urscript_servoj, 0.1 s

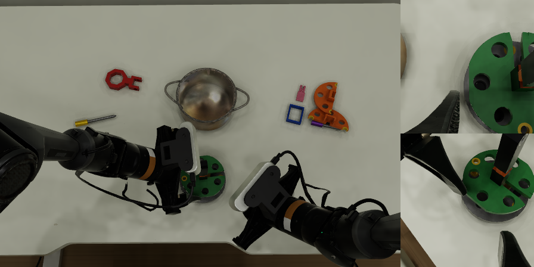R joints 48 99 -15 -5 -35 0, 193 -76 116, 43 56 -71, 80 -60 0, 31. L joints -34 117 -43 72 -25 -30, 246 24 64, 10 -60 -80, -99 -16 -1, 93. Camera 6 -3 885, 37 1 -93, 3 -100 0
servoj([0.8318, 1.7274, -0.2566, -0.0872, -0.6135, -0.0064]) # right
rq_move(175) # right
servoj([-0.5915, 2.0379, -0.7488, 1.2579, -0.4312, -0.5181]) # left
rq_move(19) # left

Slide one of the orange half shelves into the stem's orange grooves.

servoj([0.7596, 1.7707, -0.3668, -0.0886, -0.4893, 0.1467]) # right
rq_move(154) # right
servoj([-0.4300, 1.9418, -0.5982, 1.3117, -0.5921, -0.4058]) # left
